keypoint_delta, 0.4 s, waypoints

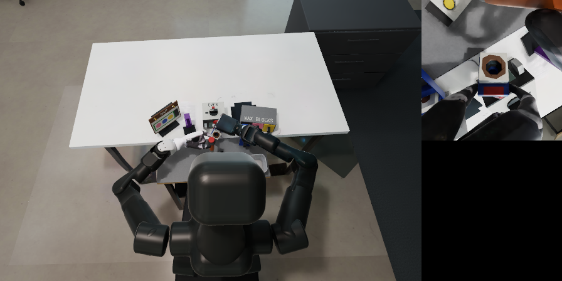R 28 1060 616, -23 89 39, -88 -36 32, 43, tips 0 88 169, 0 149 180, -12 94 122, -29 102 125, -46 106 121. L -13 998 505, 85 2 -53, 53 -5 85, 22, tips -2 109 157, -2 157 162, 11 110 106, 31 106 108, 49 108 108. Camera 1174, -1 89 46, 100 1 0

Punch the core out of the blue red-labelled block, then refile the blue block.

R534488486506467556578507520t500500500i500499500r500500500 L514535504484496472505492510t500500500i500499500m500500500
